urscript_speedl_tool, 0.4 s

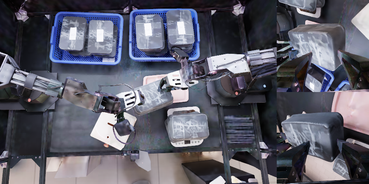R 112 749 166, -53 84 -12, 82 54 19, 56. L 2 740 114, 55 83 11, -80 56 -20, 55. Camera 952, 1 98 20, 100 -1 0

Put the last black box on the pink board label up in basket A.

speedl(in_tool([-0.030, -0.091, 0.049, 0.00, -0.10, -0.15]), a=5) # right
rq_move(29) # right
speedl(in_tool([0.044, 0.071, -0.062, -0.01, -0.11, -0.16]), a=5) # left
rq_move(28) # left
